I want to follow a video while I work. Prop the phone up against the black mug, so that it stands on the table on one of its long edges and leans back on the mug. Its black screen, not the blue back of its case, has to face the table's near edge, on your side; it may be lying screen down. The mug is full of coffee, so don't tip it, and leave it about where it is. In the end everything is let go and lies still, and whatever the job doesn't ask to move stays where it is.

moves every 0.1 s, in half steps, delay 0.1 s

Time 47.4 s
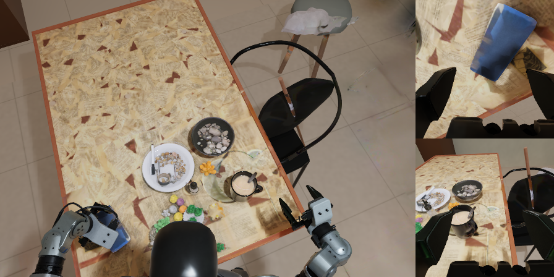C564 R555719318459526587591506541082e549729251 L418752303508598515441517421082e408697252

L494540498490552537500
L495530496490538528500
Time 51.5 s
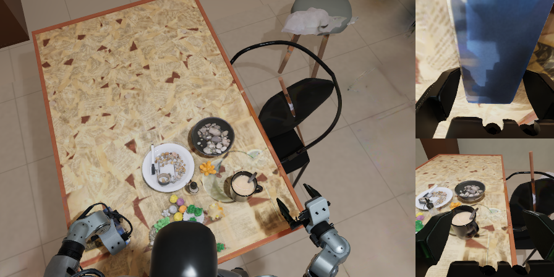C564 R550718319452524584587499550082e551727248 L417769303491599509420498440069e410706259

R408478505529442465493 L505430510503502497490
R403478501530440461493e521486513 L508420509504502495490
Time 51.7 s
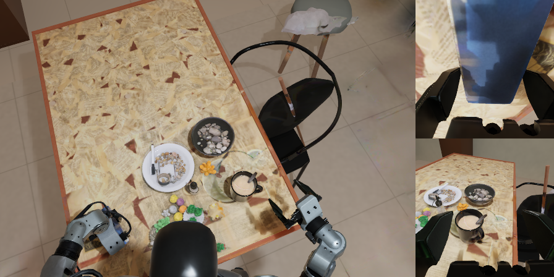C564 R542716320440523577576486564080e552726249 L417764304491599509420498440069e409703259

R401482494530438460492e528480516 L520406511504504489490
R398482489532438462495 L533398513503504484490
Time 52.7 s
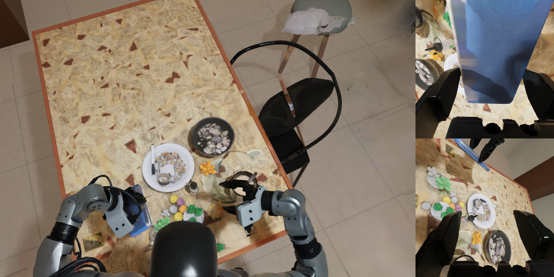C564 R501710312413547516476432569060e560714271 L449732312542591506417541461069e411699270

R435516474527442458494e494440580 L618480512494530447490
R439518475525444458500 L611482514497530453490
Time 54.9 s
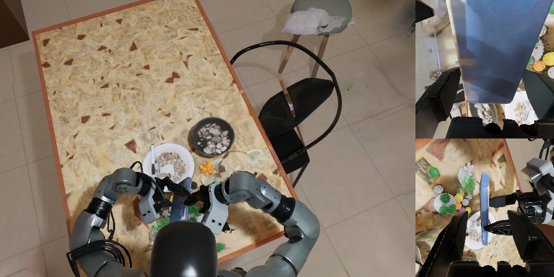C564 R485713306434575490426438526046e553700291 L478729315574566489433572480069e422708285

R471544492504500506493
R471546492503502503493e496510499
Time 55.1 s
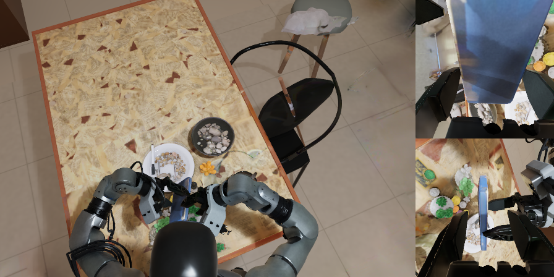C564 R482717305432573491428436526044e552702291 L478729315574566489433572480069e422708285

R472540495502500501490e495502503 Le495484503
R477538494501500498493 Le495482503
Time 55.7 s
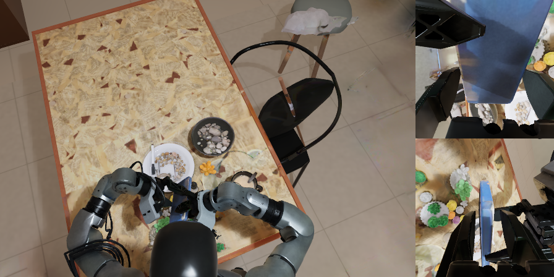C564 R477723305432573492428436526015e550704292 L478729315574566489433572480069e421706285

R498504499502500501487
R497502501502500501489
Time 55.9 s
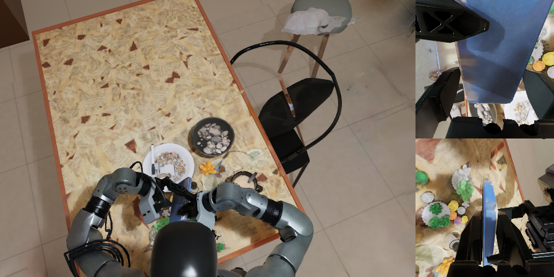C564 R477724304433573491427436525012e550704292 L478729315574566489433571480069e421706285

R497500501502500501489
R497500501502500501489
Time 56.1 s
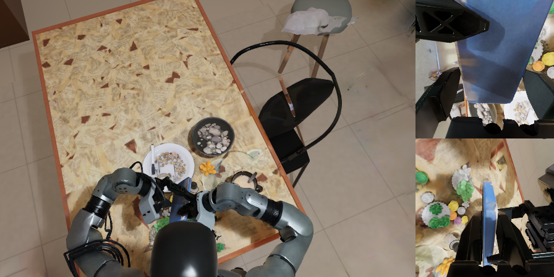C564 R477724304432573491427436525012e550704292 L478729315574566489433571480069e421706285

L501498503500500500514
L502498501501500498514
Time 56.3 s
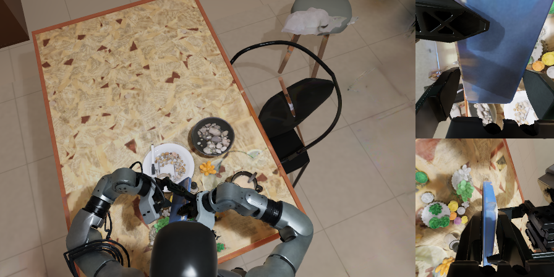C564 R477724305432573492428436525012e550704292 L478729315574566489433571480071e421705285

L500500500500500500510
L496506499
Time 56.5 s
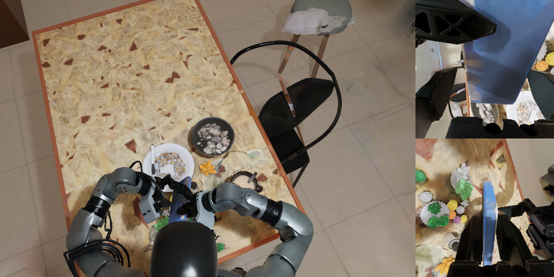C564 R477724305432573492428436525012e550704292 L478728316575565489434573480081e421705285

L496506499
L496506499
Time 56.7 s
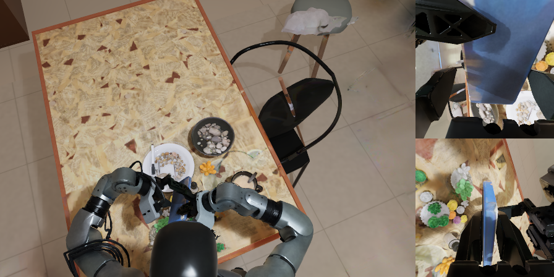C564 R477724305432573492428436525012e550704292 L478728315575565489434572480081e421705285

L498504499
L482490502
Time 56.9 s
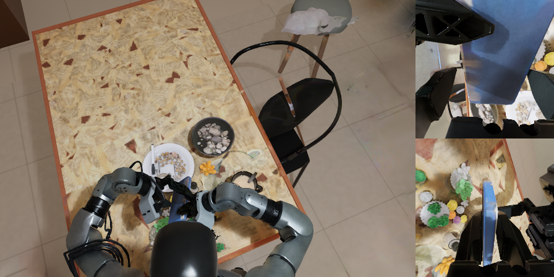C564 R477724305432573493428436525012e550704292 L478728315575566489434572480081e421705285

L465474505
R504498501496504494490 L462464506
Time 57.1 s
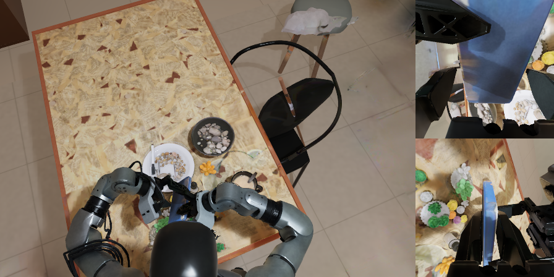C564 R477724305432573492428436525012e550704292 L475727316573567489432571480081e421704285

R509494503494508487490 L467468504
R517490506486514478490 L482480502
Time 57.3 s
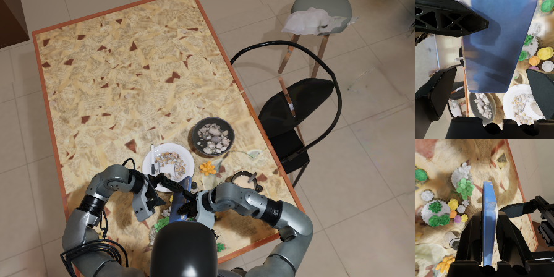C564 R478723305434575493426438527012e550703293 L472724316574567489433571480081e420702285

R521488505480518470490 L491490501e496476501
R535488510475526460490e492438523 L497496501e495476503
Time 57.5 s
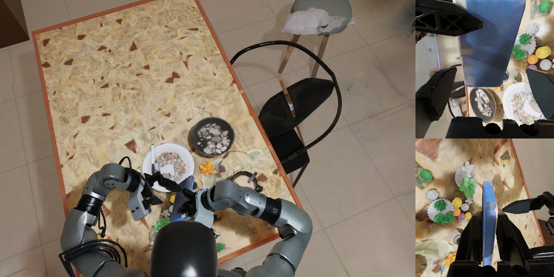C564 R479722306440580493423445532012e549700294 L471723316574566489433571480081e419701285

R545492511472534452490e492426523
R561502512470542446490
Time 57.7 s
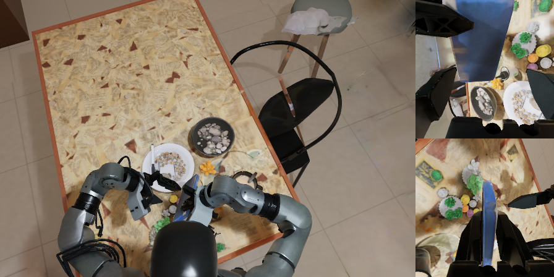C564 R483720307454589492419462543012e547692297 L471723316574567489433571480081e419699285

R571512513467548442490
R585522518471554442490
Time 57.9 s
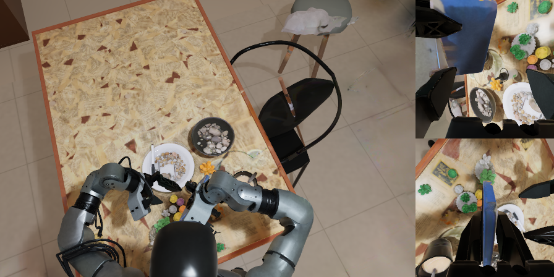C564 R489720308469594490420479556012e546687298 L471723316574566489433571480081e419699285

R589530517475558441490
R596540515479562442490
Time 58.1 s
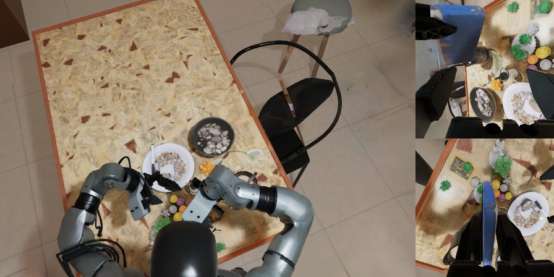C564 R495722309480597489425492566012e546684298 L471723316574566489433572480081e419699285

R598548510481564445490
R599560506482566447490 Le499486502
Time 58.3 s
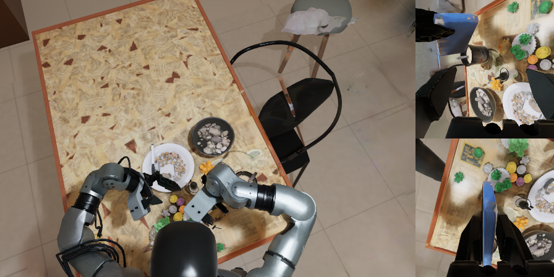C564 R502725310493599487438506578012e546680298 L471723316574566489433572480081e419699285

R597566505486568449490 Le499486502
R580584508491558457490
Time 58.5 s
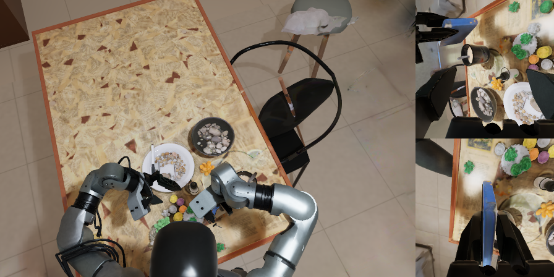C564 R510731309505598481454519587012e546680298 L471722317574566489433572480081e419698285

R562600510496546467490e484528511 L501504498
R539600511501528479490e482534511
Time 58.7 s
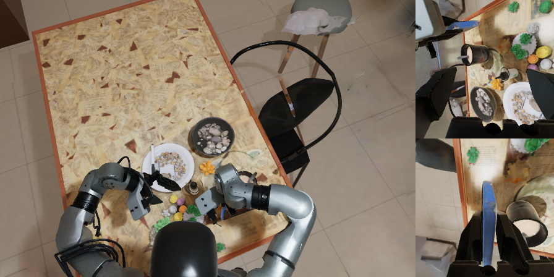C564 R515739310512597480468523592012e544682299 L471723316574566489433572480081e419697285

R525588508498518487490
R515566507498510493490
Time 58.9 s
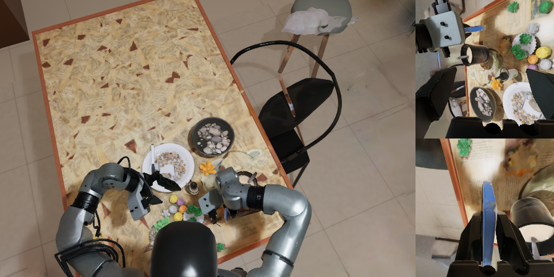C564 R516747311515596478474525593012e543686300 L471723316574566489433572480081e419697285

R512548508501508496490
R510524508503506497490
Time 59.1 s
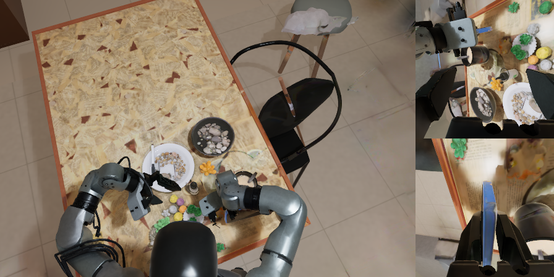C564 R517752311515596477476526594012e542688300 L471723316574566489433572480081e419697285

R508510507
R508502507
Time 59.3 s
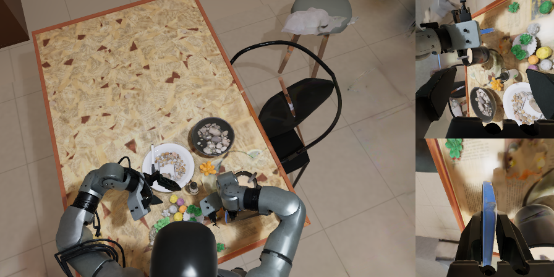C564 R517753311515596478476525594012e542689300 L471723316574566489433572480081e419697285

R509500505
R507500504
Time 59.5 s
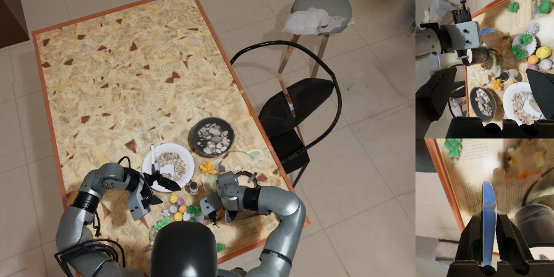C564 R517753311515596478477525594012e542689300 L471723316574566489433572480081e419697285

R508500503
R508500503
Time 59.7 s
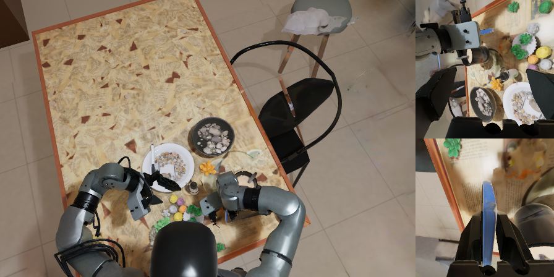C564 R517753311515596478477525594012e542689300 L471723316574566489433572480081e419697285

R504500501
hold
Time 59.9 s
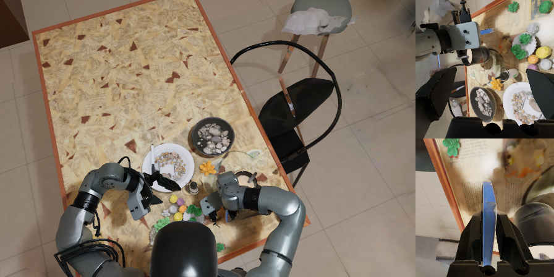C564 R517753311516596478477525594012e542689300 L471723316574566489433572480081e419697285

hold
hold
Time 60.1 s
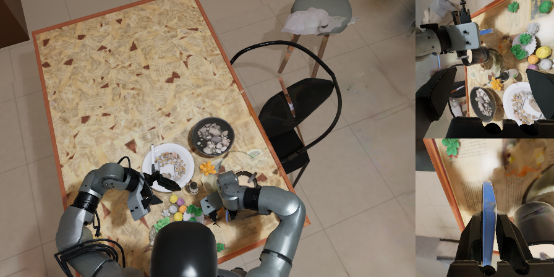C564 R518753311516596478478525594012e542689300 L471723316574566489433572480081e419697285

hold
R500514506
R501530515
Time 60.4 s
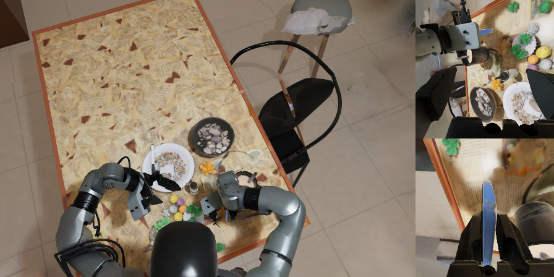C564 R518754312516596478478525594012e542690300 L471723316574566489433572480081e419697285

R500538519501498498490
R499534521
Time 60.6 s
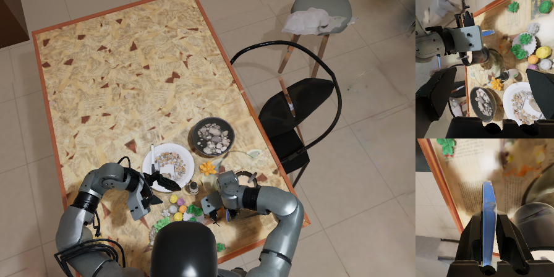C564 R518757313516596477478526594012e540692300 L471723316574566489433572480081e419697285

R498528518
R499524516
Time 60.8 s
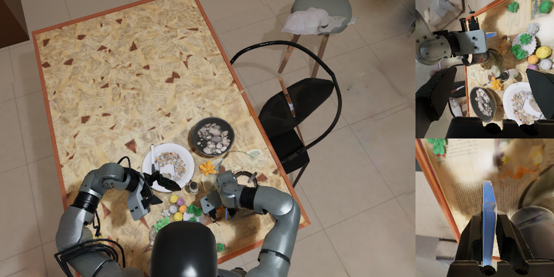C564 R518760315517596478478526594012e539693301 L471723316574566489433572480081e419697285

R498518512
R499514510e486498504
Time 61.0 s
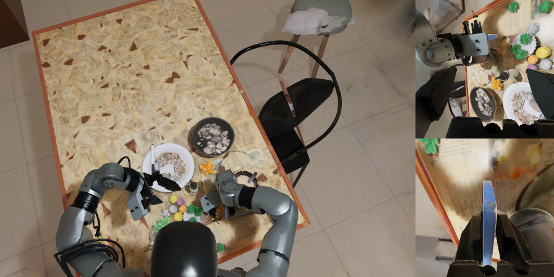C564 R518761316517596478478526594012e538694301 L471723316574566489433572480081e419697285

R498508506e490494505
R497504501
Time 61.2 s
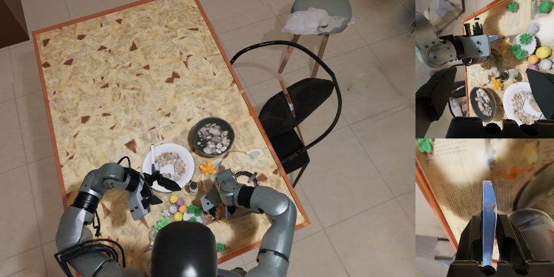C564 R518762316517596478478526594012e537694301 L471723316574566489433572480081e419697285

R499504497500500500514
R498504499500500500510
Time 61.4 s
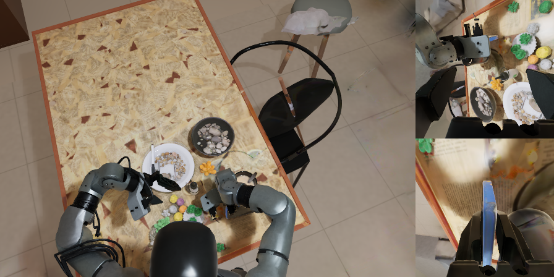C564 R518762317518596478478526594014e537694301 L471723316574566489433572480081e419697285

R497502497500500500508
R497502497
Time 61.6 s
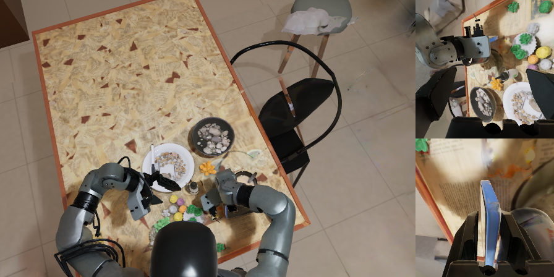C564 R518762317518596479478525594021e537694301 L471723316574566489433572480081e419697285

R499502497
hold
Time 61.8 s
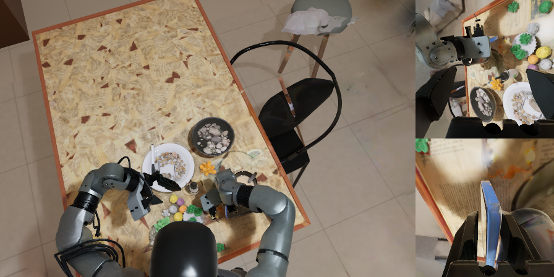C564 R518762317518596479478525594021e537694301 L471723316574566489433572480081e419697285

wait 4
R496490501500500500510
R491480503500500500510
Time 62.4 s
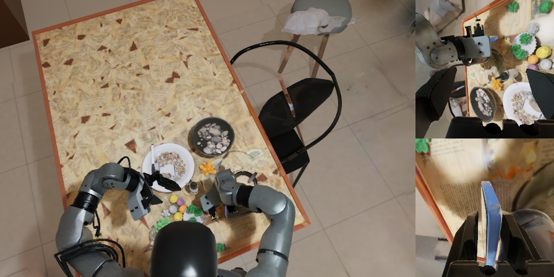C564 R518762317518596479478525594026e537694301 L471723316574566489433572480081e419697285

R486464504500500500506
R482454504
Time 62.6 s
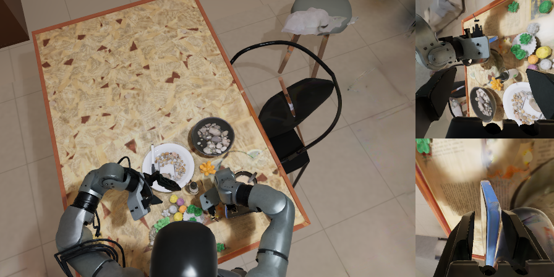C564 R517760317518596479478525594031e536692302 L471723316574566489433572480081e419697285

R482444492
R485438482
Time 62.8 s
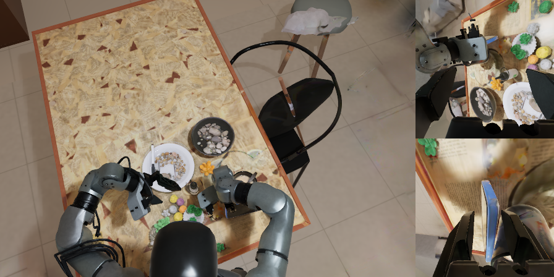C564 R515755318518596479478525594031e536689302 L471723316574566489433572480081e419697285

R491448476497502501510
R493460477497500501510
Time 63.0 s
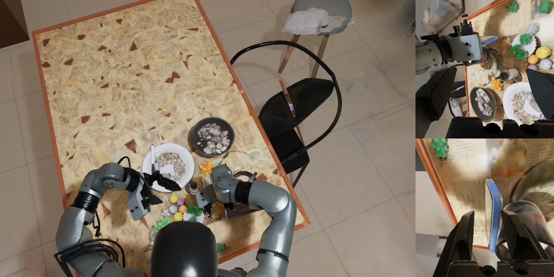C564 R514750316518596479478525594035e537686302 L471723316574566489433572480081e419697285

R497478484499500502506e503474499
R498488493e500480500
